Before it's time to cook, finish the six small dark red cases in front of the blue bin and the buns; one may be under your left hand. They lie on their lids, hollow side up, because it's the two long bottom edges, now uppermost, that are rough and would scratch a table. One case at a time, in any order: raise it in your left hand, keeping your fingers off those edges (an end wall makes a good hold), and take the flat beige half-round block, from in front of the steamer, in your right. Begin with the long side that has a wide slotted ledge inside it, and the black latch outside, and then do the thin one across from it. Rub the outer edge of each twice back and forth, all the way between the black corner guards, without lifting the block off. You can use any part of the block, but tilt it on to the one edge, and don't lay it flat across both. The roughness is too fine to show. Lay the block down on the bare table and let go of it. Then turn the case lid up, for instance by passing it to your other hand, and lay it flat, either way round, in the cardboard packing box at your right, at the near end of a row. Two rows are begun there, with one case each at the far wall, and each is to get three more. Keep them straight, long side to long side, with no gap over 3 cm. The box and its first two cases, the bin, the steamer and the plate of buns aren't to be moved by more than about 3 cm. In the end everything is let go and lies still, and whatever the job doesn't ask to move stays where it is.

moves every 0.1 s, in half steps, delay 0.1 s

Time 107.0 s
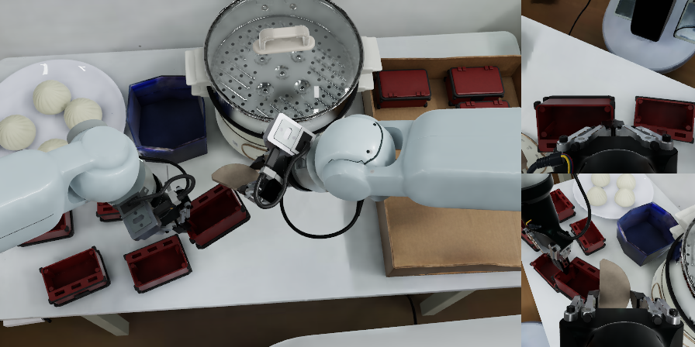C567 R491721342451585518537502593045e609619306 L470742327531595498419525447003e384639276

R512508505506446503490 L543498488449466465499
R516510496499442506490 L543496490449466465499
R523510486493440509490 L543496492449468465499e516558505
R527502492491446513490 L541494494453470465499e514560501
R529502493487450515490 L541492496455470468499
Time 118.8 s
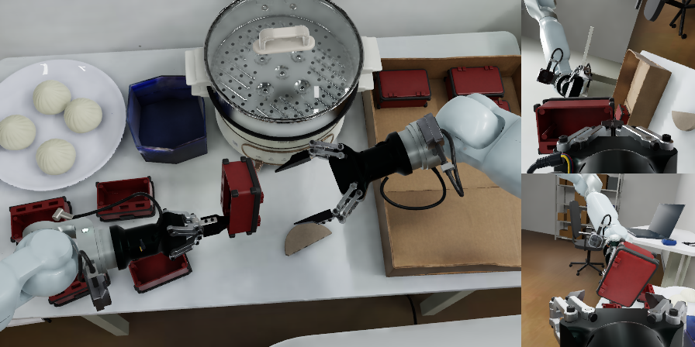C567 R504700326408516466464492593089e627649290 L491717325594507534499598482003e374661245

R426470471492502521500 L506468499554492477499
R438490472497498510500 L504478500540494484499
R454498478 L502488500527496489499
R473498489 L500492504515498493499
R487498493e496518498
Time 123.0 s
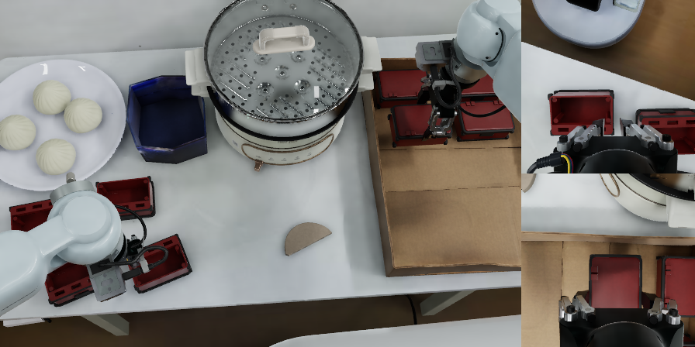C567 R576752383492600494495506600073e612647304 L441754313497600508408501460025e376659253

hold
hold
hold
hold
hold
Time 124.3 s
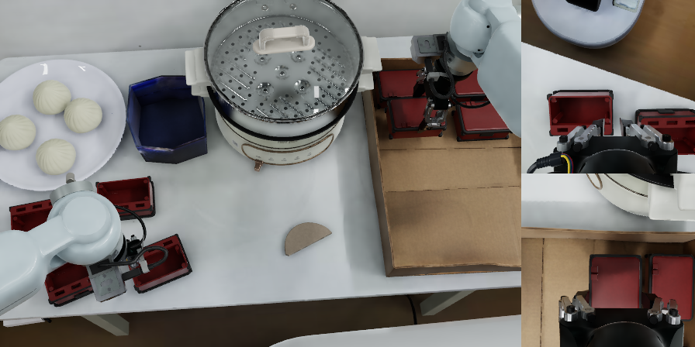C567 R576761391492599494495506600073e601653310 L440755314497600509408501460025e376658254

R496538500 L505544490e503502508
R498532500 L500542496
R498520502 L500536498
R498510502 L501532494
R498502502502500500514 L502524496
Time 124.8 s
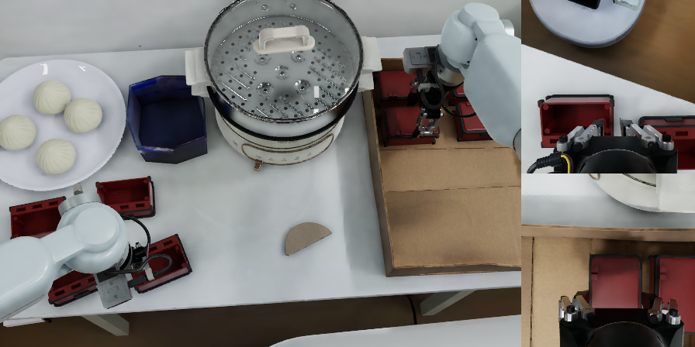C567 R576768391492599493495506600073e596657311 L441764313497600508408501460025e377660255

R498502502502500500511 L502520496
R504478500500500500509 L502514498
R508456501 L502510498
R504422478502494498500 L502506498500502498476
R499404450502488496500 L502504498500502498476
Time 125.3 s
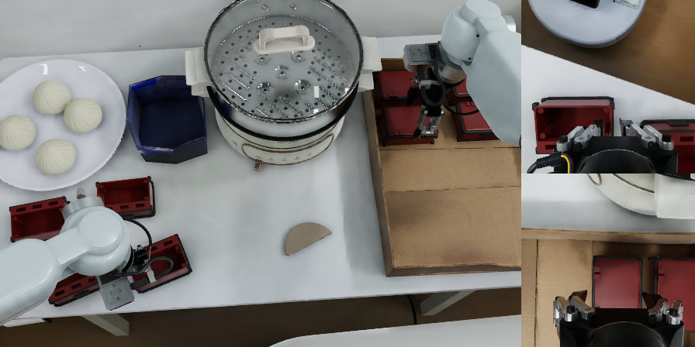C567 R574761389493599493494506600082e602653308 L441767313498600508408501460016e378661255

R495412409503480494500 L498504496500502500485
R491426387505474492500 L500502496
R474446371502472496481 L498484496
R464454372500474500481 L498466496
R441482382497476510486 L504432504
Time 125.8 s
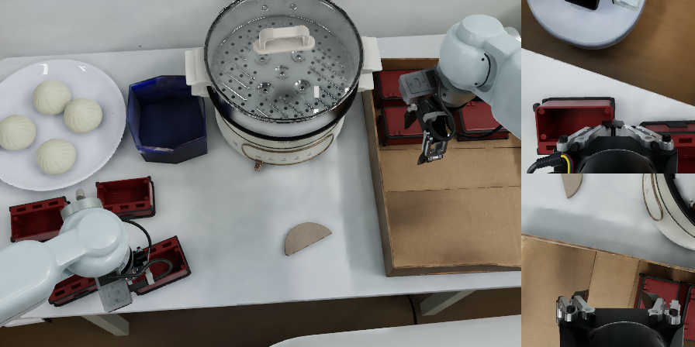C567 R568745361498600493473506596067e622642297 L440765311497600507408500460003e377660255

R420504394494478518500 L505408509
R400534412487482527500 L513406533523516508499
R388554429485484533500 L519416554543530516499
R387568445485488535500 L534438547548536519499
R384574451482490537500 L530458545548536521499
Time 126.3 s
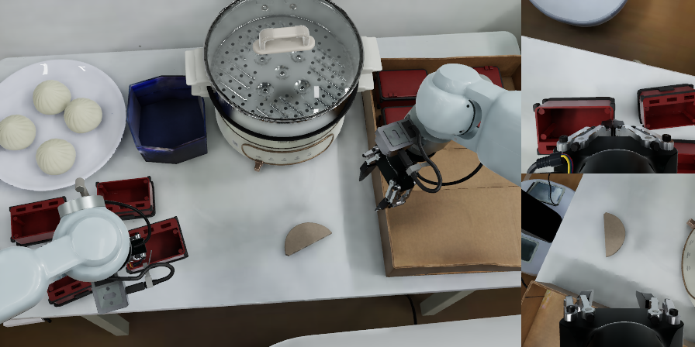C567 R543752341475595482457505590064e624647294 L442745321489594533403498475003e375656253

R396578456485492531500e460578516 L532470539546538520499e503504506
R405580459488494525500e455582512 L534472539544538520499e502506502
R433568468491496515500 L532472541544538520499
R458556476496500504500 L532474541546538520499
R481528492 L525480534541534518499
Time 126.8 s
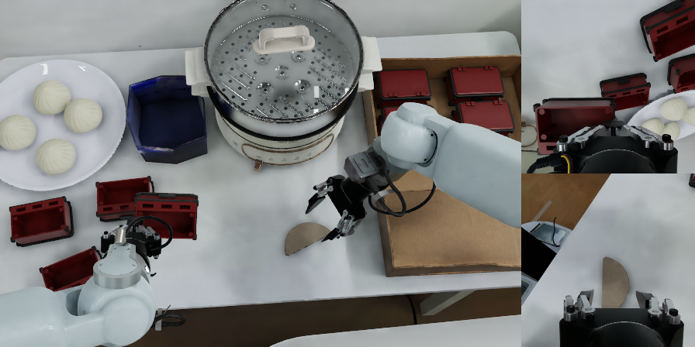C567 R523768333459587473452505588064e616661297 L449735334491566574402481504003e376657253

R494510495 L521486530537530518499
L510490525527520515499
L509500513517514510499
L507496509510508503499
L504502500
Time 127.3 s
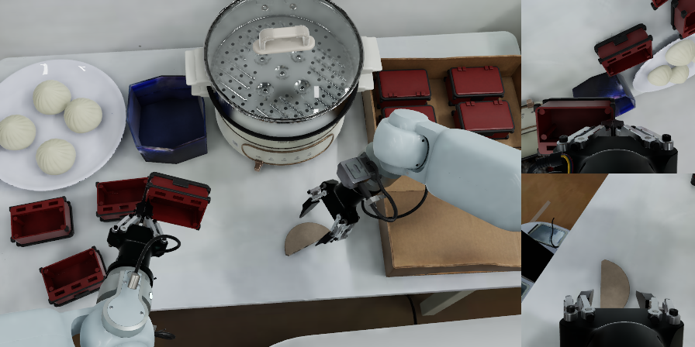C567 R522769332459587473452505587064e615663297 L452732338499548588406469516003e376659252

hold
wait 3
R496508498500498500500
R492514497
R488516495
R490516495498496502500
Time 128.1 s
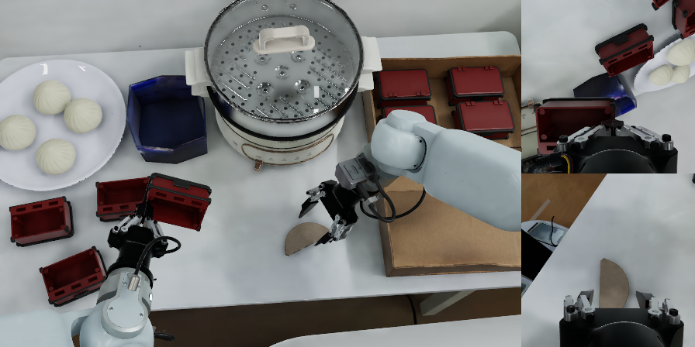C567 R521771332460587473451505587064e614663298 L452732338499548588406469516003e376659252

R494512495
R496508496
R496504496500500500460
R498504496500500500460
R498502496500500500460
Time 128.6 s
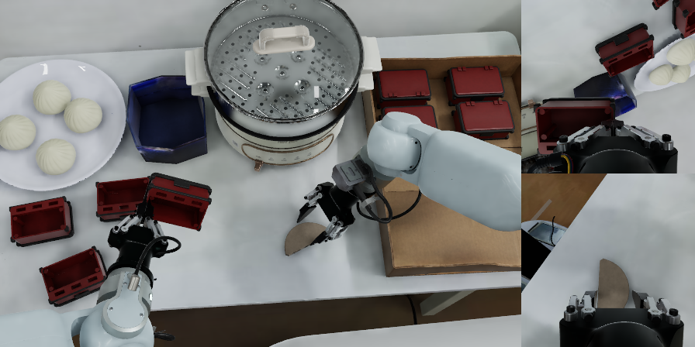C567 R521773332460587472450505587045e613664298 L452732338499548588406469516003e376659252

R498500496500500500460
R506482501500500500460
R514464505500500500460
R509426515498518502490
R496396520496536504490
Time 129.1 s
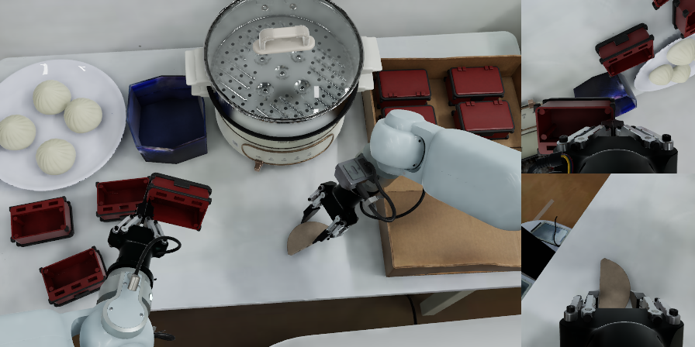C567 R522767332459587472455507589045e616662296 L452732338499548588406469516003e376659252

R475386514493554505490
R459388506493564505490
R450390495491564505490e543500454
R449392491491564505490e533478473
R440400492491566507490
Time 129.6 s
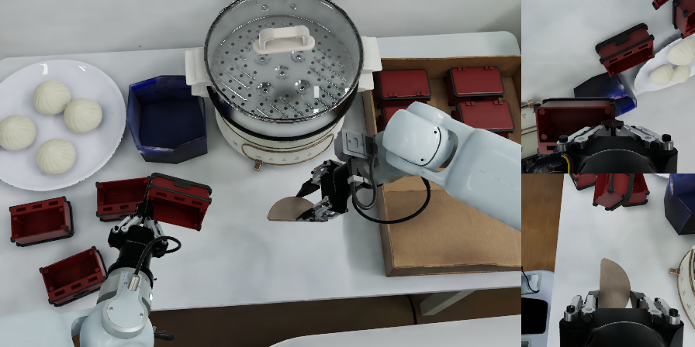C567 R511740337446584494511514598045e625654291 L453732338499548588406469516003e376659252

R442404497492564503490
R431420510490570499490e464390563
R409430511488576499490e437438572
R385458505488574499490e403480589
R372484498486570499490e372510598
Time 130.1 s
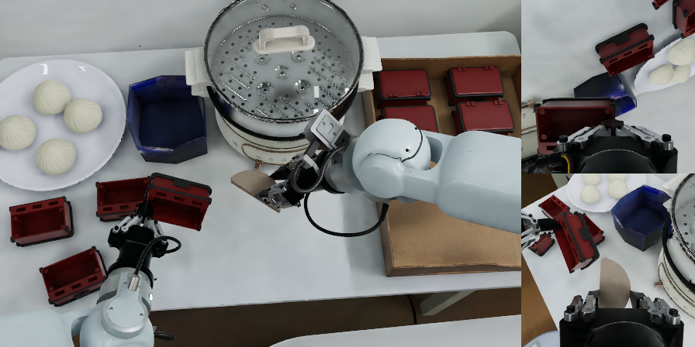C567 R494724343446582519559521578045e619642299 L453732338499548588406469516003e376659252

R393510482488544497490e386520580
R416524470492514499490e417520550
R459520484
R489510493
hold
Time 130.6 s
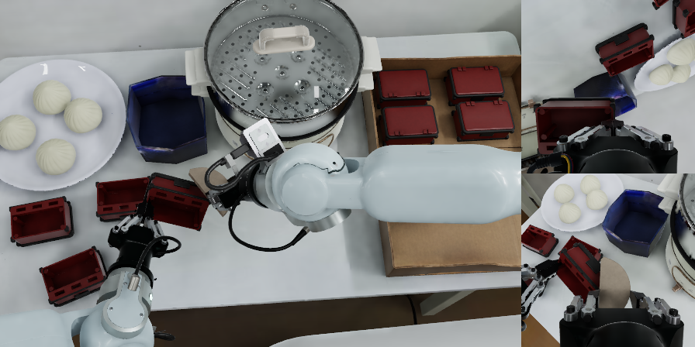C567 R479727342451584525573524563045e604644310 L453732338499548588406469516003e376659252

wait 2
R500504496
R501508494
R501510492
R499510492
R497510492e493490505
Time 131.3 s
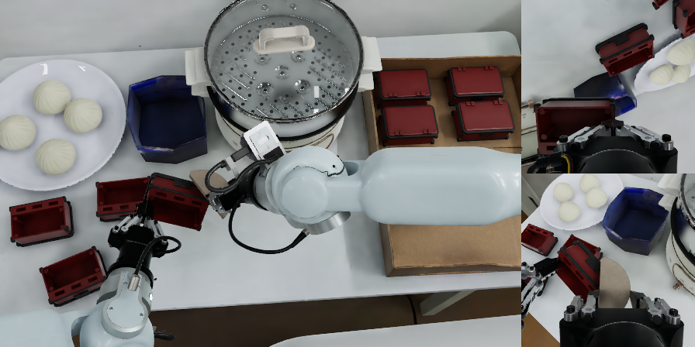C567 R479729341451584525574525563045e603644310 L453732338499548588406469516003e376659252

R497510494e491488507
R496506496
R500500500
R500500500
hold
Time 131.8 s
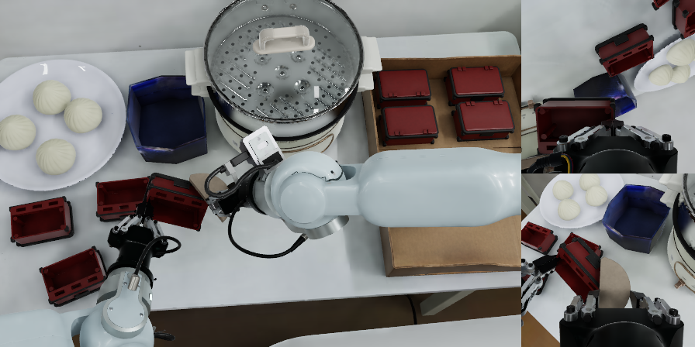C567 R479730341451584525574525563045e603643311 L452732338499548588406469516003e376659252

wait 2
R514506497
R529510493
R516506496
R492500499
R463490505 L496502502
R443482507
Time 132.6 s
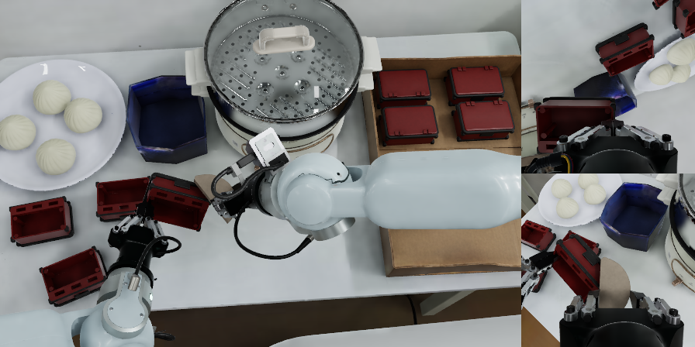C567 R479731341452584525574524562045e602643311 L452732339499548588406469515003e376659252

R431474508
R429472505
R431472506
R433474506
R441478505
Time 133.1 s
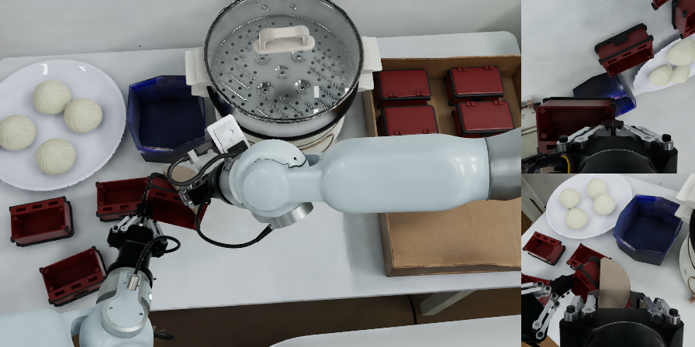C567 R466727343452584525574524562045e591643316 L452732339499548588406469516003e376659252

R447480503
R458484502
R466486501
R490494497
R509502493
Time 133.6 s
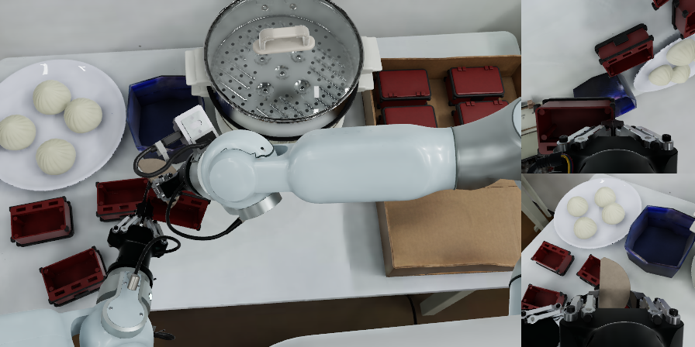C567 R458724344451584525574524563045e584642318 L452733339499548588406469516003e376659252

R533512489
R549520487
R563526488 L494500499
R567528488 L494500501
R567528488 L496500502
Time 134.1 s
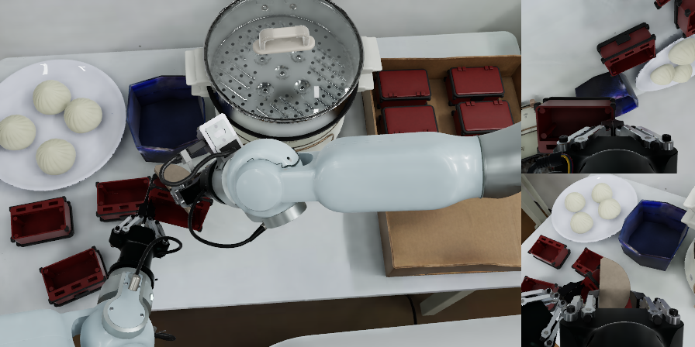C567 R467727342450583525573525564045e593643315 L453732338500548588406469516003e376659252

R567526488 L496500500
R561524488
R555522489
R541518492
R531514493
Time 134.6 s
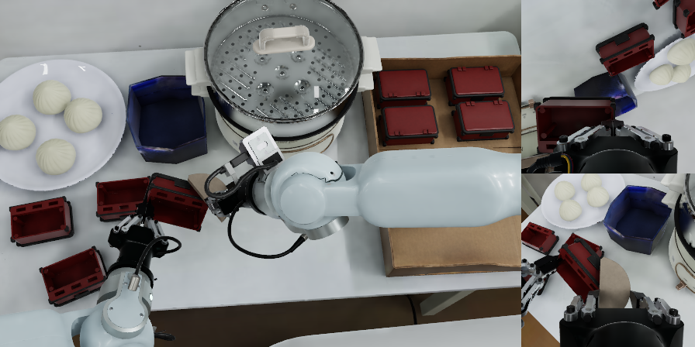C567 R479731340450583525573525563045e603643311 L453732338499548588406469516003e376659252

R506504497
R488496499
R463488505
R445480507
R433472508 L506500501
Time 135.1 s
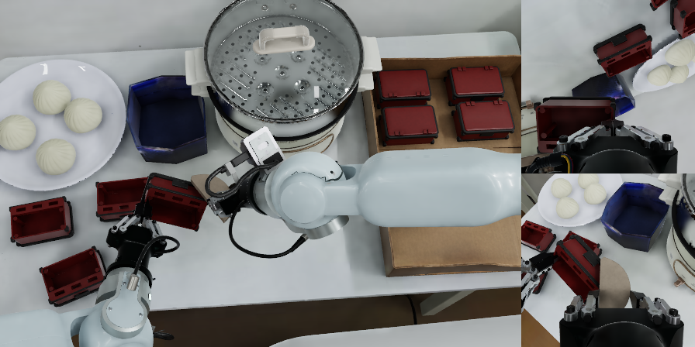C567 R478731341452584525574525562045e601643312 L452732339498548588406469515003e376659252

R429472507 L508500499
R431474508 L506500501
R433474506 L504500500
R441476505
R447478503
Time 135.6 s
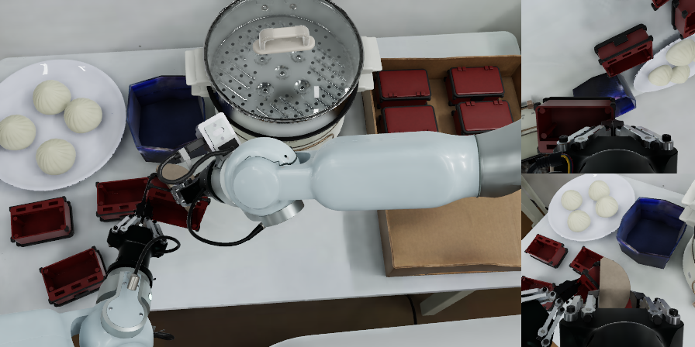C567 R464726343452584525574524562045e589643317 L452733339499548588406469516003e376659252

R460484502
R468486501
R482490500
R488494499
R492494497
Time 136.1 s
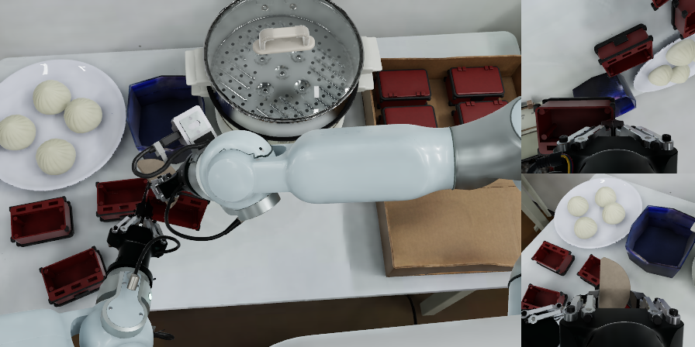C567 R457724344452584525574524563045e582642319 L452733339499548588406469515003e376659252

R492494497
R492494497
R492494497
R494496497
hold
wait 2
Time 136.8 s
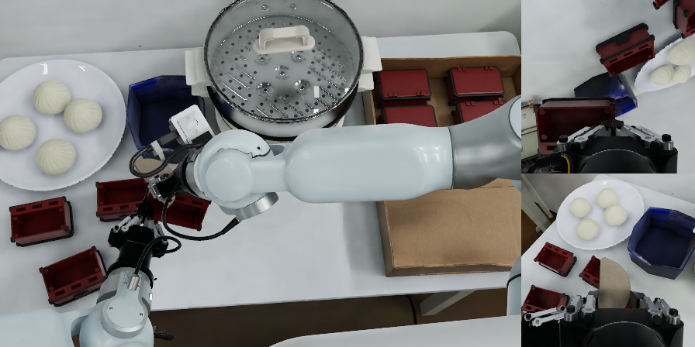C567 R456723344451584525574525563045e582642319 L453732339499548588406469516003e376659252

R510506497
R520510496
R543518494
R559528493 L496500500
R571532493 L496500500
R573532491
